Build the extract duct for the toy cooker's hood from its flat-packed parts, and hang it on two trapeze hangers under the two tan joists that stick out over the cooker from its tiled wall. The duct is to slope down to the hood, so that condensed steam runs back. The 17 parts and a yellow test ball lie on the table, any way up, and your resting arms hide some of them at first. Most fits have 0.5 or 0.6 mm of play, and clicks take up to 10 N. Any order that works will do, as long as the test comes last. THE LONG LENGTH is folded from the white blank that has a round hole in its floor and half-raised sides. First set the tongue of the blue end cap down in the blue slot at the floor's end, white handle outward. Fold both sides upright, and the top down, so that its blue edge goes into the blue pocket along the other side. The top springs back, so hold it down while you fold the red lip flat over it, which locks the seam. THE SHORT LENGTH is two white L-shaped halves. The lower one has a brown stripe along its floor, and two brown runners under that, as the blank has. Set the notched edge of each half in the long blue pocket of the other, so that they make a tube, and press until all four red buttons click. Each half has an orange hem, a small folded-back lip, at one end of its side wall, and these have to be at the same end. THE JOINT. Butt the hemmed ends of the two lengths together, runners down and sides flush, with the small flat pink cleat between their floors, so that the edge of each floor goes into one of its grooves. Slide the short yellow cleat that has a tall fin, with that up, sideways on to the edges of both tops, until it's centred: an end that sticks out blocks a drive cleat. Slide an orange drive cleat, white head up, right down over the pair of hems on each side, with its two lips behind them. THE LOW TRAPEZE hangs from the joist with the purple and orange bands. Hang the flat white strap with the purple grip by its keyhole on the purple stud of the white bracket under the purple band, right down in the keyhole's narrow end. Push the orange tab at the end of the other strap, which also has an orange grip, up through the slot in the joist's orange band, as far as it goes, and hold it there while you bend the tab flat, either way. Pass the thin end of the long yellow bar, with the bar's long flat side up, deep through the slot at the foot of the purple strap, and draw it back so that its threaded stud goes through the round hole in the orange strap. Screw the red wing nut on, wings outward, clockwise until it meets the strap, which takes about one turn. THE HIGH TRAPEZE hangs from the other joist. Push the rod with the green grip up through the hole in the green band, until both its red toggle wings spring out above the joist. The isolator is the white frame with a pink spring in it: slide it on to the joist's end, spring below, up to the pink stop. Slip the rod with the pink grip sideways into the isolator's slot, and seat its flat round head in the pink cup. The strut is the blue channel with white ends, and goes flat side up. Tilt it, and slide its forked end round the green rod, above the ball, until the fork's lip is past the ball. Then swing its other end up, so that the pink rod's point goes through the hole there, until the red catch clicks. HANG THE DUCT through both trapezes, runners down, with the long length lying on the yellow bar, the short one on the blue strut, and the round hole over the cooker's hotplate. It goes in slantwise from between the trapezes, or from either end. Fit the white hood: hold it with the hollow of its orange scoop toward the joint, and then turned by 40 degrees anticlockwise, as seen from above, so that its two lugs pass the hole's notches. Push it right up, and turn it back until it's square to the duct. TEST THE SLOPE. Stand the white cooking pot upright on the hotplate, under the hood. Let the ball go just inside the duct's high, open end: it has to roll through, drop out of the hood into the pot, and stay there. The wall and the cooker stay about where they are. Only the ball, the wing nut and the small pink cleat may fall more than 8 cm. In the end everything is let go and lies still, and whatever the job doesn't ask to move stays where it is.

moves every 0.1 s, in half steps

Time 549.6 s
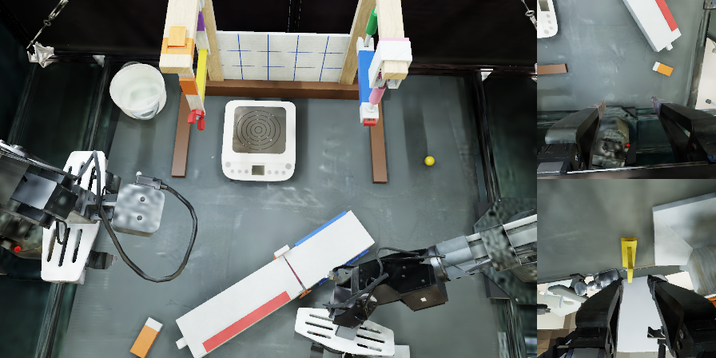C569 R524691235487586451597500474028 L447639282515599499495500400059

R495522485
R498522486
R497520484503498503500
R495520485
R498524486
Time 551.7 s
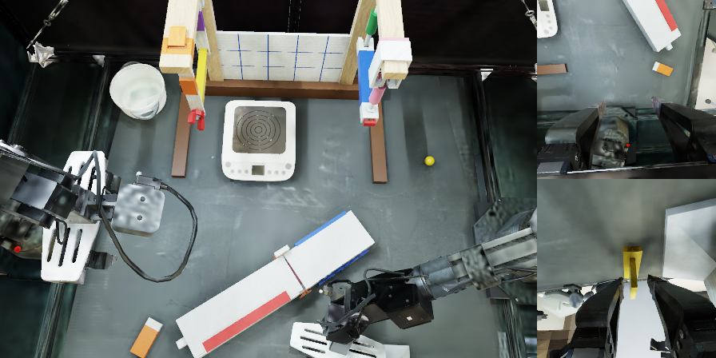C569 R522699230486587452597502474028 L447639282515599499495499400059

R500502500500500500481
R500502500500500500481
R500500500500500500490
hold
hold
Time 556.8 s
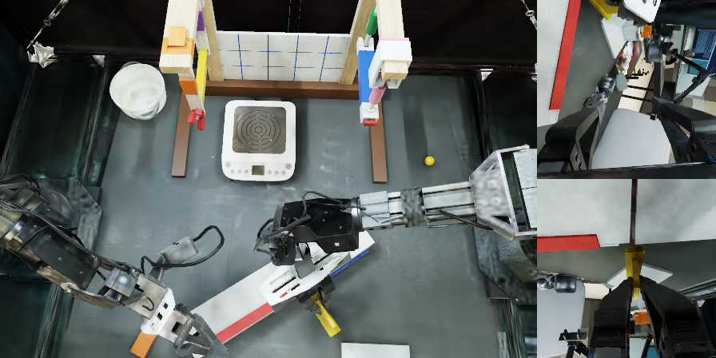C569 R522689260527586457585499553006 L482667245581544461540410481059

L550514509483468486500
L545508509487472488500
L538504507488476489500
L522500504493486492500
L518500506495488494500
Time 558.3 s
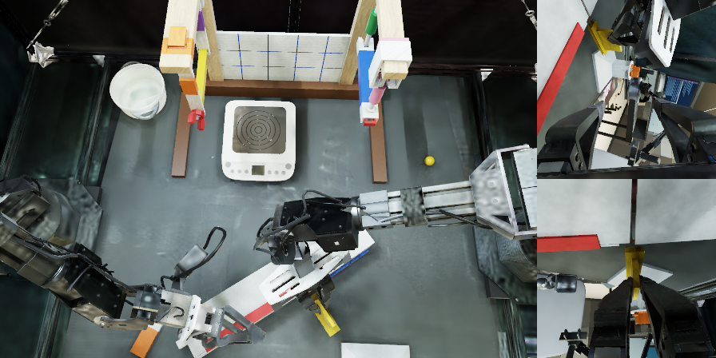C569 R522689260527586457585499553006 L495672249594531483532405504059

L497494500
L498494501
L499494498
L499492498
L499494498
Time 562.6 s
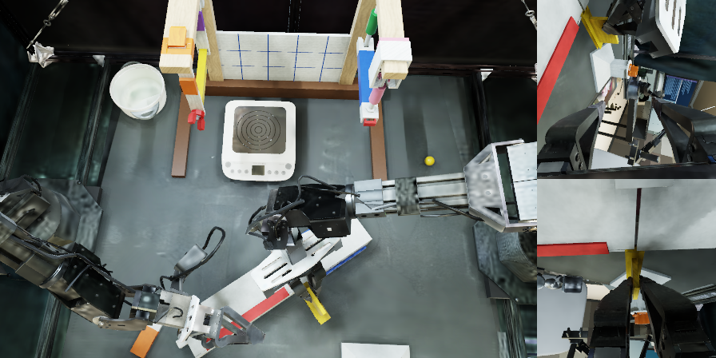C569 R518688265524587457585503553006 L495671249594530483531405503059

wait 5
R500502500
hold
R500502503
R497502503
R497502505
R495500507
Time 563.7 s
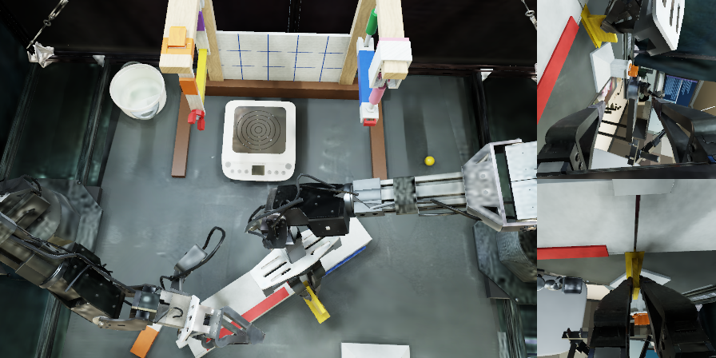C569 R518688266524587457585503553006 L495671249594530483531405503059

R495502507
R495502510
R497502508
R495502507
R495500510
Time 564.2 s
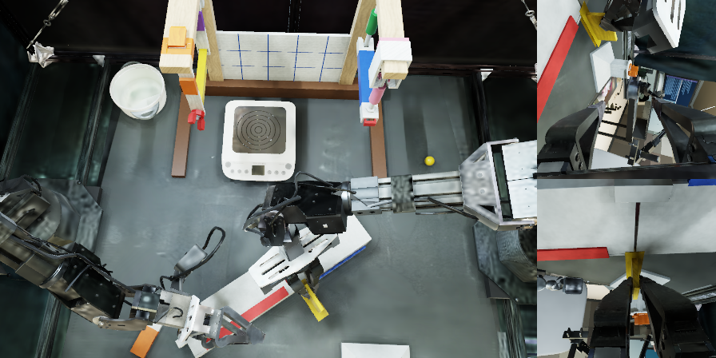C569 R517688267525587457585502553006 L495671249594530483531405503059

R495502510
R497502508
R497500505
hold
hold
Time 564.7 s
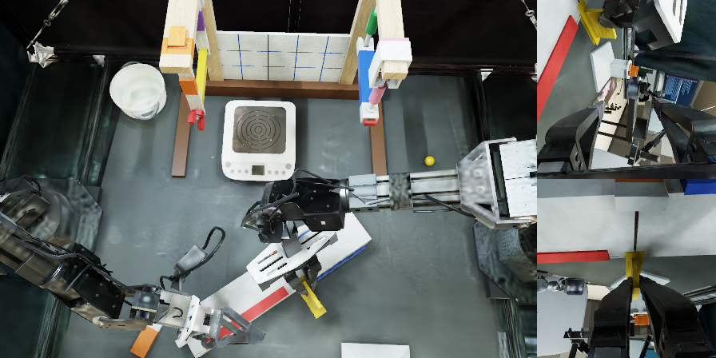C569 R517688268524587457585503553006 L495671249594530483531405503059

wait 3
R497502508
R492502512
R493500514
R493502514
R493502514
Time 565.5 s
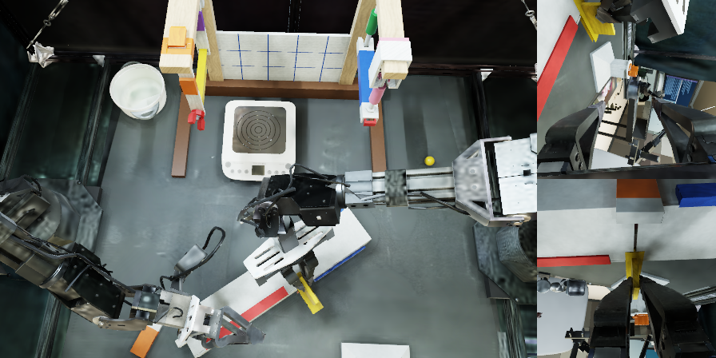C569 R515688270524587457585503553006 L495671249594530483531405503059

R492502512
R493500514
R492502515
R492502515
R492502515
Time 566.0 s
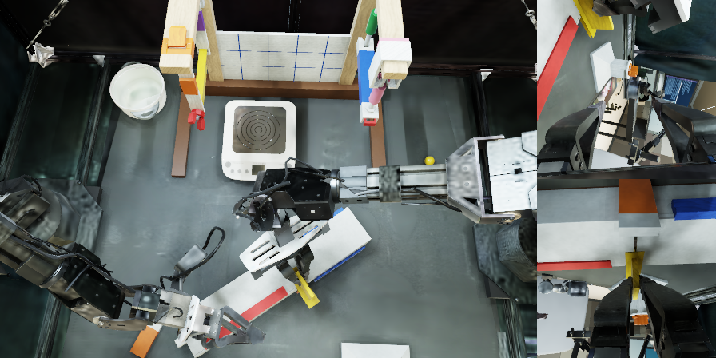C569 R513688272524587457585503553006 L495671249594530483531405503059

R493502514
R492502512
R492500515
R492502512
R495502512
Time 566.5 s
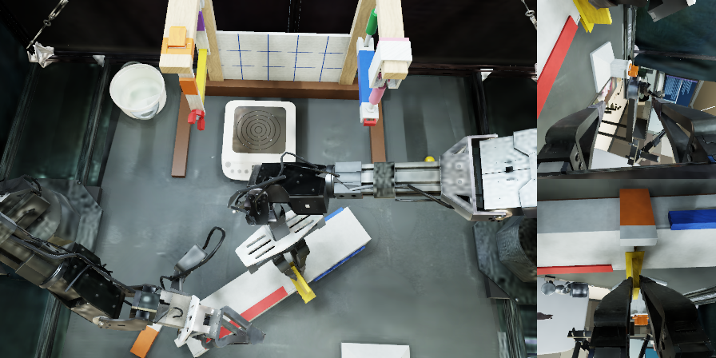C569 R512688274524587457585503553006 L495671249594530483531405503059

R498502507
R498502504
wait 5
R497502505
R495502510
R495502512
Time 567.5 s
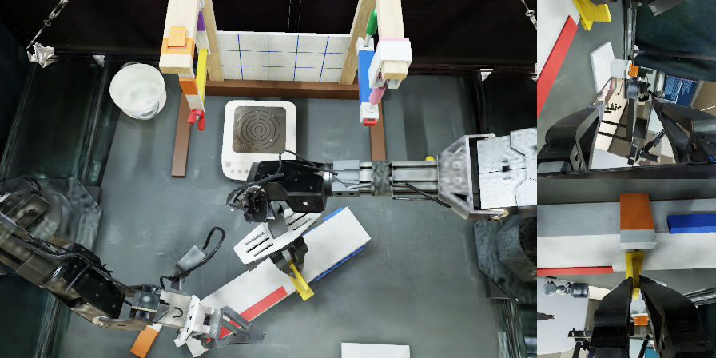C569 R511688276524587457585503553006 L495671249594530483531405503059

R493502514
R493502514
R495502512
R494500511
R494500511
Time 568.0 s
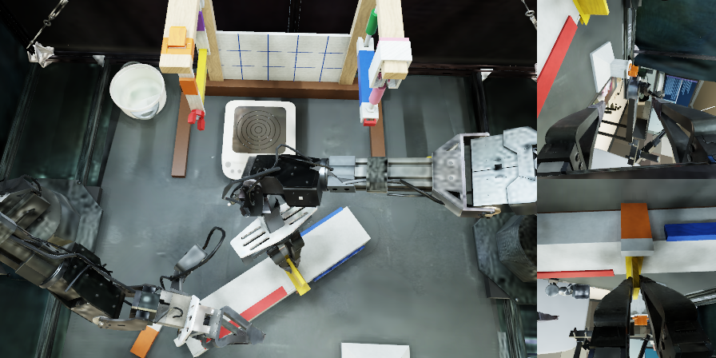C569 R510688278524587457585503553006 L495671249594530483531405503059

R495502512
R495502512
R495500512
R494500511
R494500511
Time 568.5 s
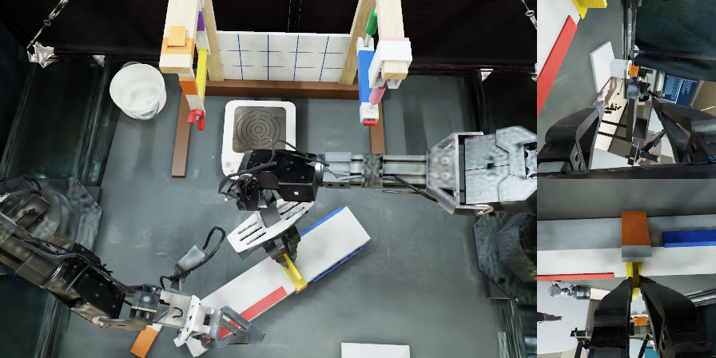C569 R508688280524587457585503553006 L495671249594530483531405503059

R493502514
R497502508
R498500504
hold
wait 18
R500502500500500500514
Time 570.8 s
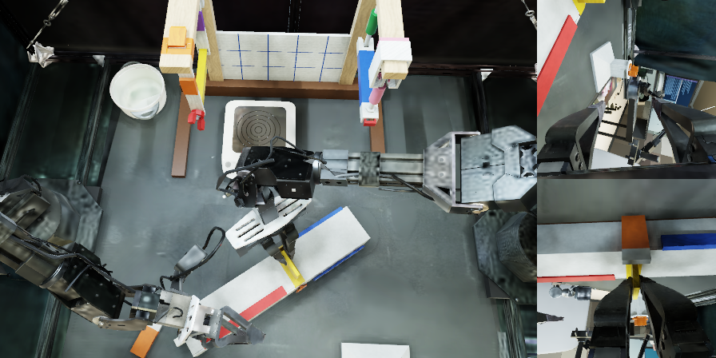C569 R508688282524587457585503553007 L495671249594530483531405503059

R500502500500500500514
R500502497499500498510
R501496489
R500496484
R498494489
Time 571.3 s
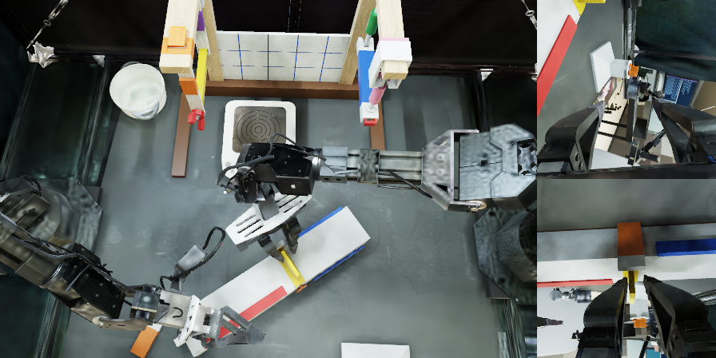C569 R508689283524587457585502552019 L495671249594530483531405503059

R499496490
R499496490
R499496493
hold
hold
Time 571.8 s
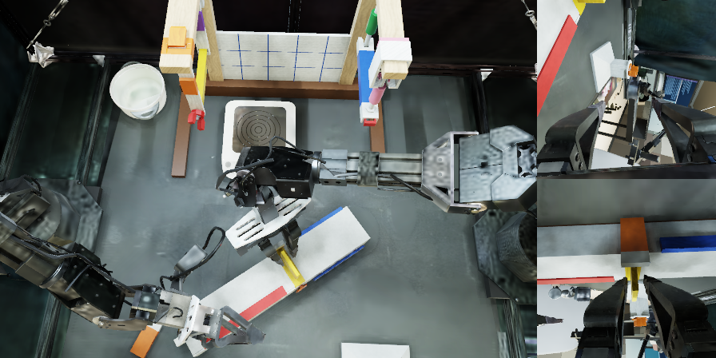C569 R508689282525587457585502553019 L495671249594530483531405503059

hold
R498498504
R495476512 L488514484495510512500
R490454522 L477528464493520525500
R506444522504494505507 L468534457494524532494
R524446519508488509507 L465534459495524534494
R546442507512480516514 L462528459495522534493
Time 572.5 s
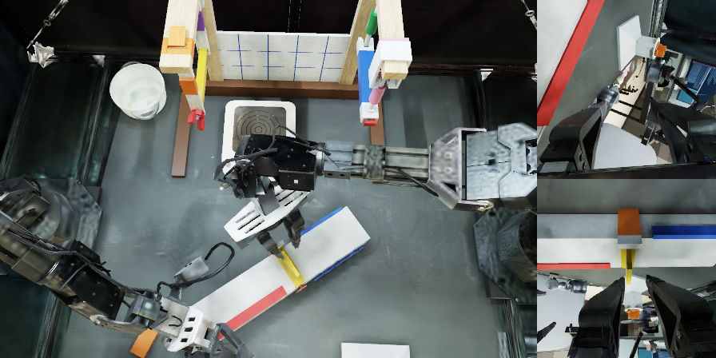C569 R509680284524588460581504558027 L488679241582548468550414500053

R564442497511474519511 L462524462496522532500
R552456492509478516505 L471514472497516524500
R555460490510478515511 L472510477498514523500
R563460490512476516510 L466512476500516524500
R554464492510480515506 L472508480499512520500
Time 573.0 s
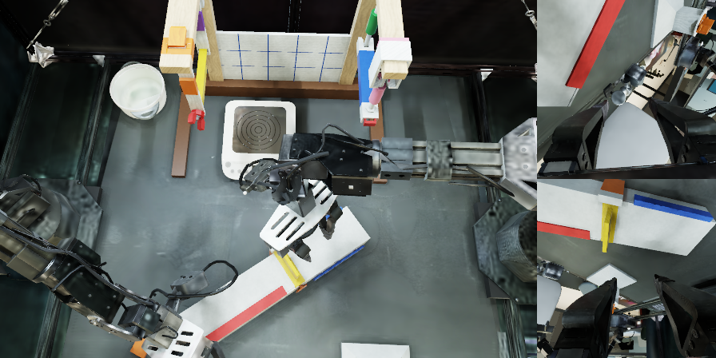C569 R521670283519594470568509572045 L479685234564563457567426492051

R557462490510478515511 L469508482501514520500
R565462489512474516511 L459512480504516526500
R554468492512478514506 L466508482503514521500
R557468490512478514506 L460508484503514521500
R566468490512474514505 L450510485502514527500
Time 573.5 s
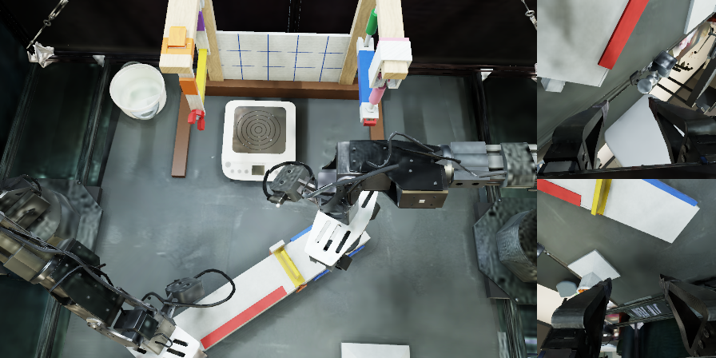C569 R531662281513597479555510583057 L471689232549575455576438481051

R554472492509478513500 L458506486503508524500
R556472491510478515500 L457506490507510523500
R563470493513476515500 L451508495511512525500
R554476492511478512500 L459506499510510521500
R556476491511476512500 L459504504514508522500
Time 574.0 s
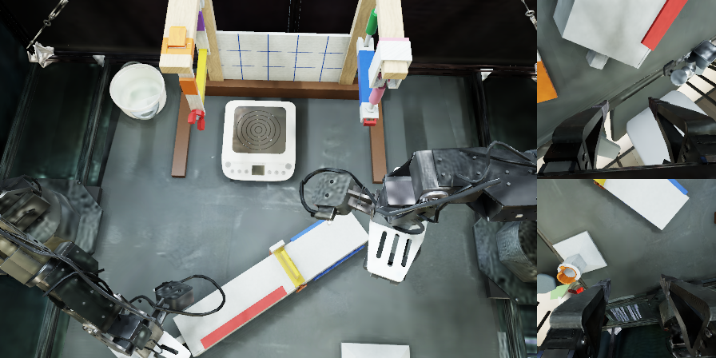C569 R544653279502599489536510593060 L459693232528587458585458469051

R561474494512474514500 L455506510518508524500
R552478492511478512500 L461504510514506519500
R554476492512478514500 L462502514519506518500
R560476493512476514500 L460502521523504520500
R550482494511478509500 L466500519520504517500
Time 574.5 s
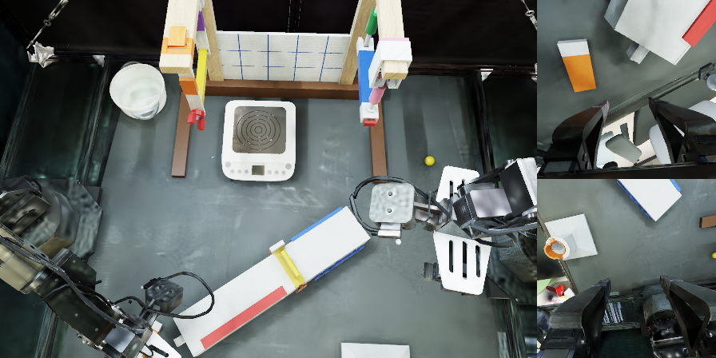C569 R556644277490599495518506598060 L449696236511595472589478460051

R547484493509480508500 L473498521519502513500
R543488494511482506500 L477496520519500513500
R540488494509482508500 L480494520518500511500
R533492498510484505500 L483496517516500510500
R521502500507490502500 L489496509510498505500
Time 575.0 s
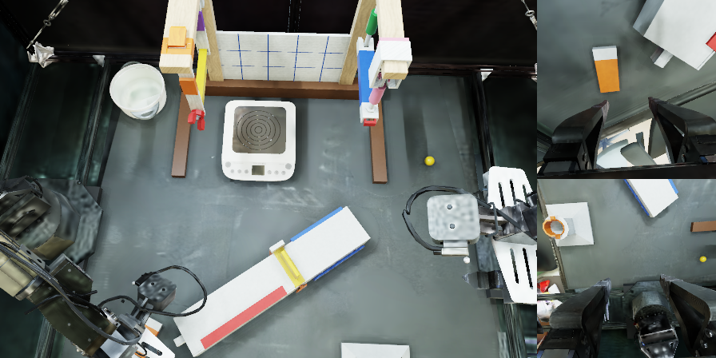C569 R565638275482598499505502600060 L444696241503599485589491456051

R508512501506496498500 L491494511511498504500
R501516502 L491496514512498505500
R500518503503500495500 L491494514512498505500
R497516503 L492494512511496504500
R498516501 L492496512512496505500
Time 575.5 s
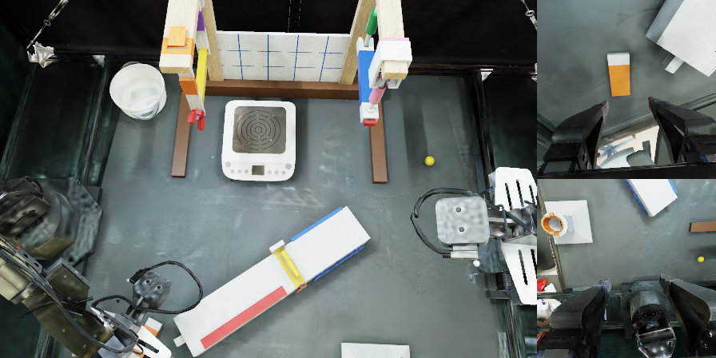C569 R566638275482598500504501600060 L442696245500600494590497456051

R498514501 L494494511511498504500
R497510500 L492494509511498504500
R497506500 L497496505507498502500
hold
hold
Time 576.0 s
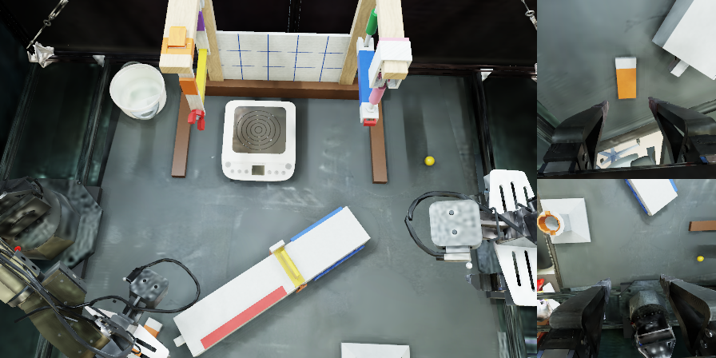C569 R565639275483599501504500600060 L441695246499600499590501456051

L500498497
hold
hold
hold
hold
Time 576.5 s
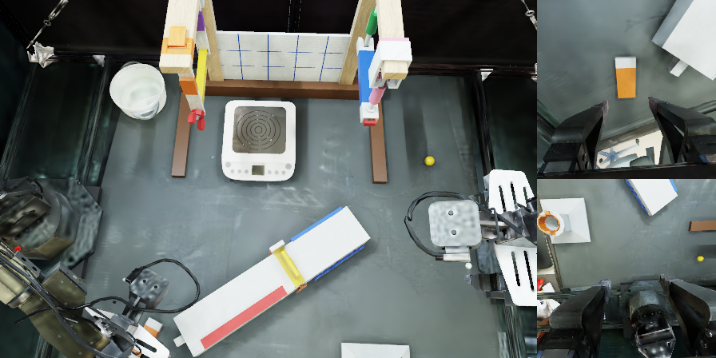C569 R565639275483599501504500600060 L441695246498600499590501457051

hold
L497516497
L500532497500502503500
L497528500
L497528503
L492532507
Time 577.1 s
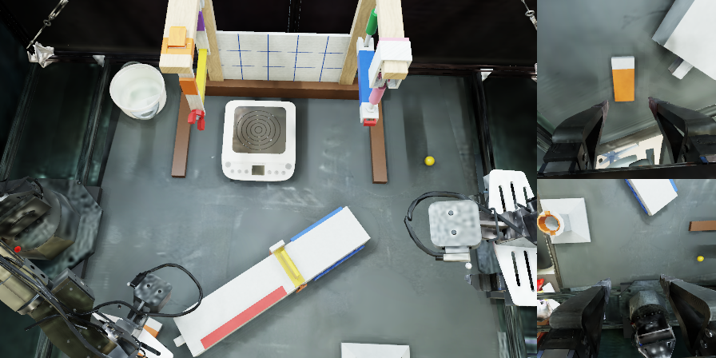C569 R565639275483599501504500600060 L441699245498600499590501457051

L492534507
L494524508
L494520508
L492520509
L494522508
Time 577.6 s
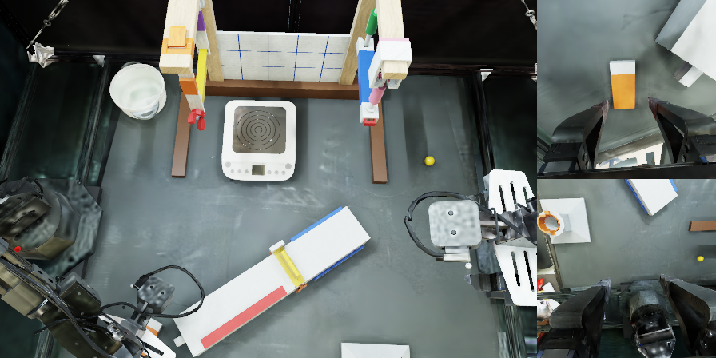C569 R565639275483599501504500600060 L442704245498600499590501457051

L494522508
L494522508
L492518509
L492512509
L492508509
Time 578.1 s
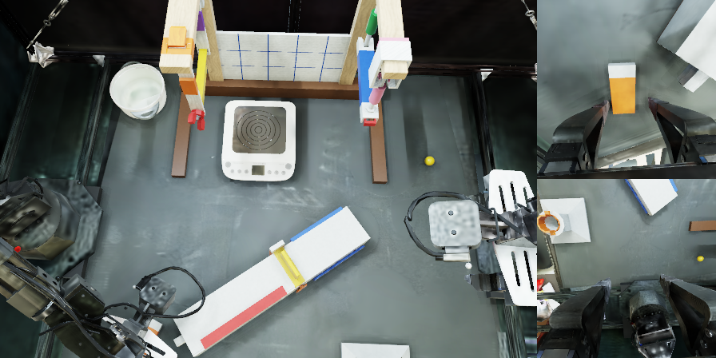C569 R565639275483599501504500600060 L442706245498600498590501457050

L492508509
L492510509
L492508509
L492508509
L492508509
L492508509
L492508509503504503464
L492508509503504503464
L492508509503502503478
L489510512503500503485
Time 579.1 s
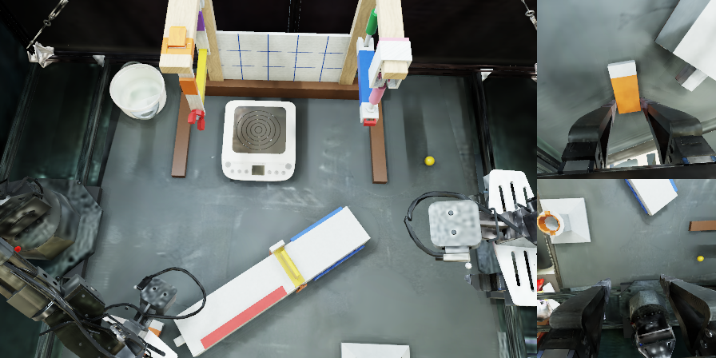C569 R565639275483599501504500600060 L442706244499600498590500456030

L492508509503500503485
L492508509503500503485
L492508509
L492508509
L492508509
L492508509
L491508508
L492508509
L492508509
L491508511
L492508509
L492508509
R472502498495488507500 L492480509
R444506496490476516500 L492452509
R425506496489470520500 L497426508
R422508496487470522500 L504410499
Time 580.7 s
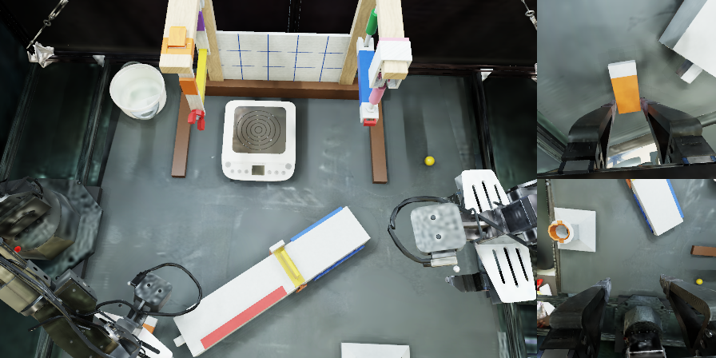C569 R556640275475597493488504599060 L440699246496600500589504456030

R446506496492480515500 L504434499
R448502498492482515500 L521438503503502492490
R442502495490476516500 L538432507511504488490
R449500496492480515500 L536438508509502489490
R448498498490482516500 L546444510514504485490
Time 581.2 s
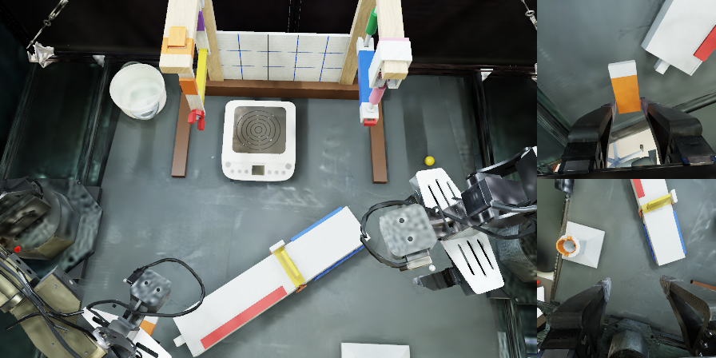C569 R545643274468593482471508595060 L445686247500600506588503453030

R442496492490478516500 L560446514520504480490
R444494496490480516500 L561450516520506480490
R442492495489480518500 L564454516523506480490
R437490494489478520500 L570452516524506479490
R442490495490480519500 L564456516523506480490
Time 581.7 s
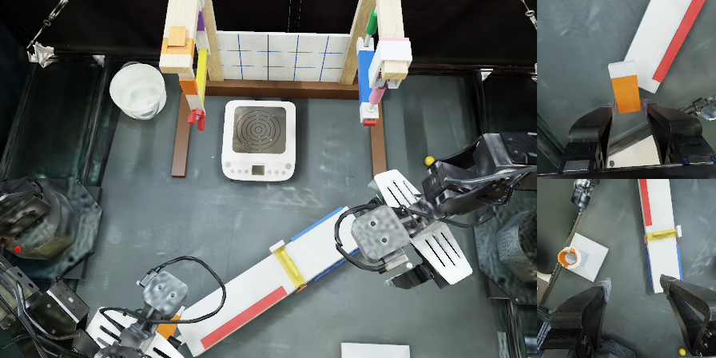C569 R534644273462588470454510588060 L458677251514596523586499450030

R438490496489480520500 L567456516524506479490
R434490494487476522500 L571456521526508478490
R441488496489480518500 L564458516523506480490
R441486496489480518500 L568460518524506479490
R435486493489476520500 L575462522526508478490
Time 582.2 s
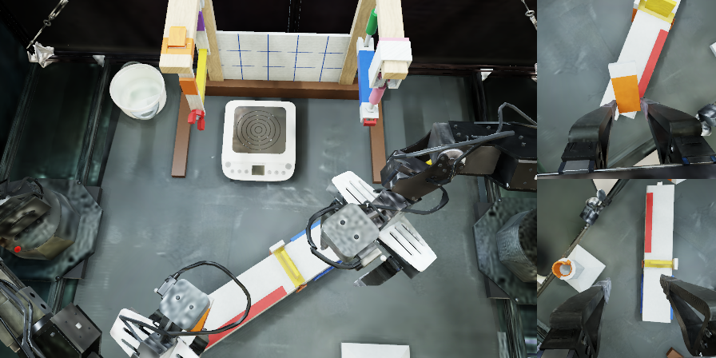C569 R522646272460581457437510577060 L472670254529588539584497445030

R444486496490482519500 L564466519523508480490
R441484496489482520500 L568466520524508479490
R435486493487476522500 L576466524527508476490
R445486495490480519500 L565472523523506480490
R469482498492490512500 L565470523523504480490
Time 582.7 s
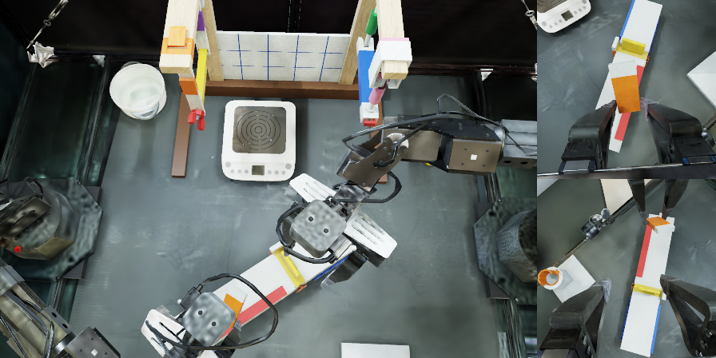C569 R511647271459573446425507566060 L485665258543575551580496440030

R486478499495496507500 L566470524523504480490
R492478497497498505500 L564472521523506480490
R494478500498500507500 L544476517515504487490
R494480500498500507500 L536478514511504488490
R496480498498500507500 L536476514511504488490
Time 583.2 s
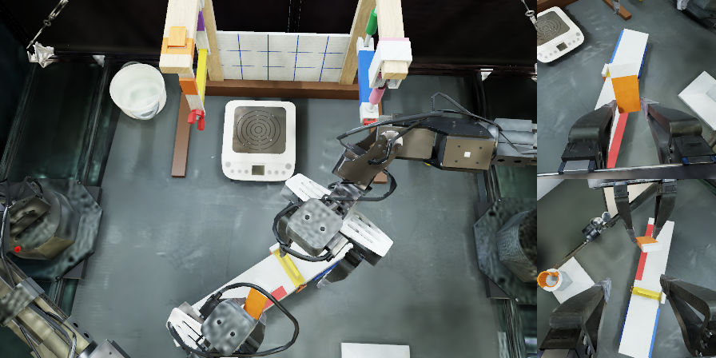C569 R510647271459572444425507565060 L494663260551563559577496437030

R496482498 L536478514511502488490
R498486501 L533478514509502489490
R498486501 L529478512508502491490
R500490500 L528478510508502491490
R502492499 L525480510506502492490
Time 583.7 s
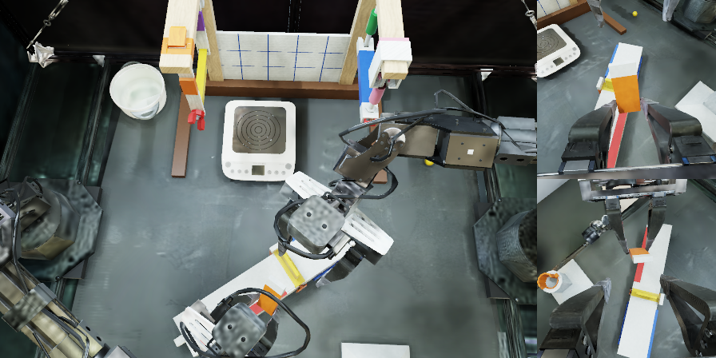C569 R509645271457571444424506565060 L499662262555557562576497435030

R502496499 L523480512506500492490
L522478510505500490490
L516480510503500492490
L511480509
L508482506
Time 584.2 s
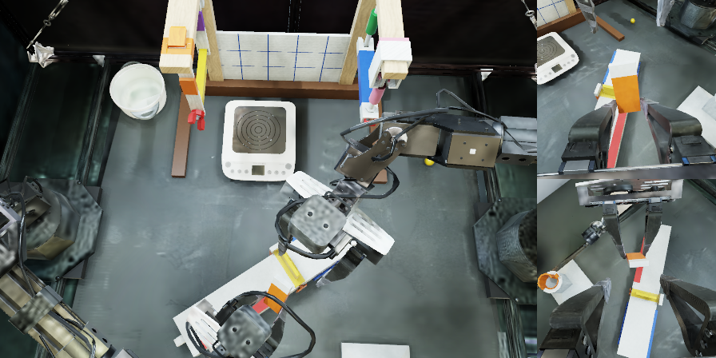C569 R509645271457571444424506565060 L502661262557553563575498434030

L508484506
L508484506
L508482506
L505486506
L504486505
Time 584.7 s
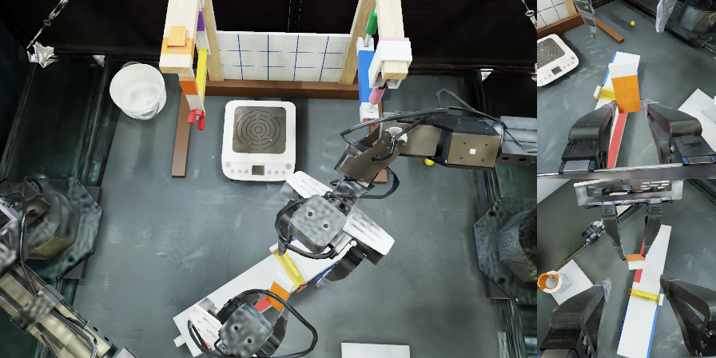C569 R509645271457571444424505565060 L502661263557552563575497434030

L501492502
L501492502
L500492500
L500492500
hold
hold
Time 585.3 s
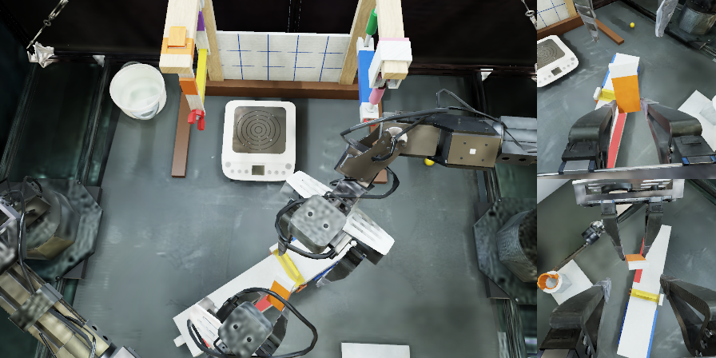C569 R509645271457571444424505565060 L503660263557552563575496434030

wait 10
R493510495499498498500
R488520486497496497500
R484526485497496497500
R481526482497496497500
R481522485
R486514491
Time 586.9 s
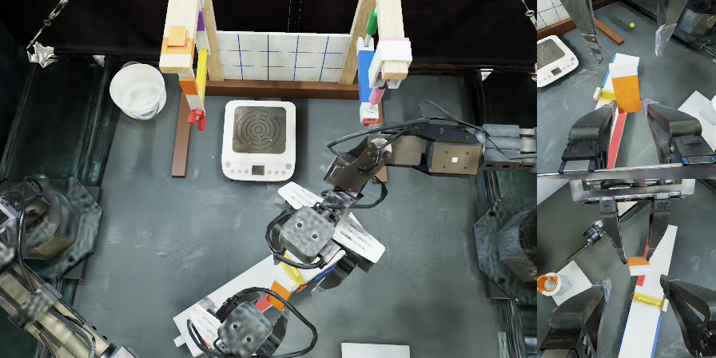C569 R507649268459571442423508564060 L503659263557552563575496435030

R486510493
R485510492
R484512488
R485514486
R486512491
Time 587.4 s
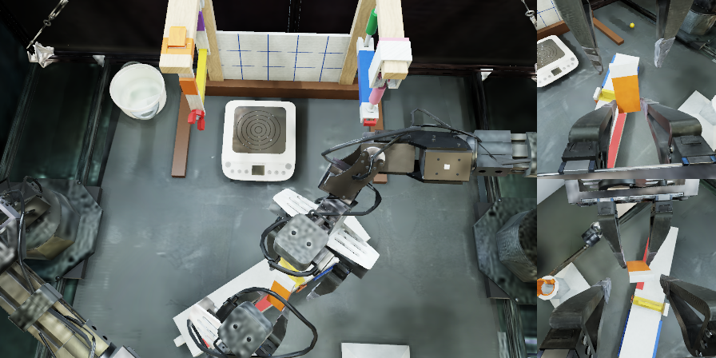C569 R506651266459571442423508564060 L503659263558552563575496434030

R491508492
R492506497
R492504497
R493506498
R495504497
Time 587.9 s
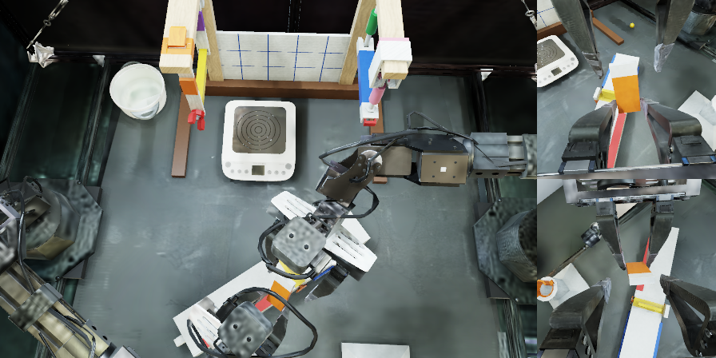C569 R505652266459571442423508564060 L503659263558552563575496434030

R496502498
R496498498
R497498500
hold
hold
hold
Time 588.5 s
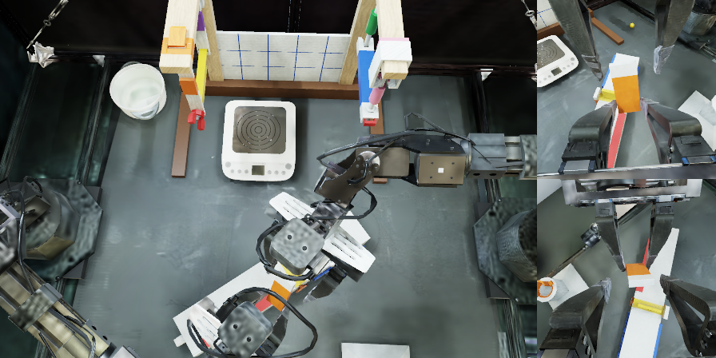C569 R505652266459571442423508563060 L503659263558552563575496434030

R498500501498498501460
R498500501497500500460
R500498503500500500470
R502500499500500500488
R503502497499500498488
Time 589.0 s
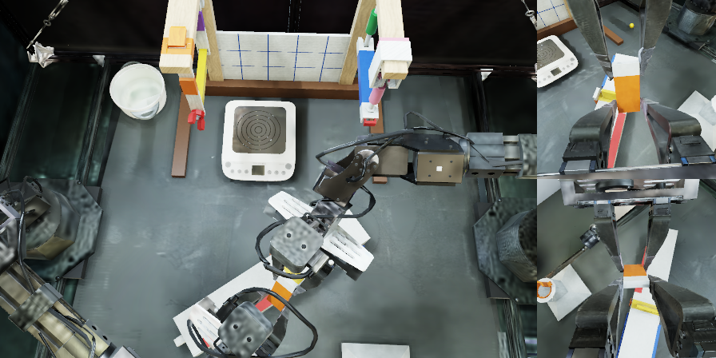C569 R504652266459570442423507563028 L503659263558552563575496434029

R502500499500498500488
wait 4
L497502500501500502516
L498502501498500501516
L500500500498500501512
hold
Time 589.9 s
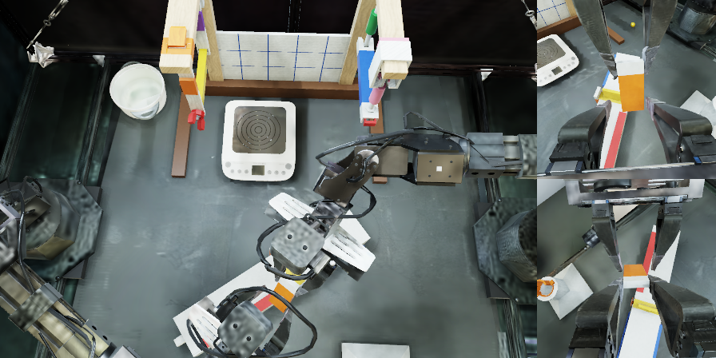C569 R505652266460570441422508562028 L502660263557553563576496435044

R497500503
hold
hold
hold
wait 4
L486486483
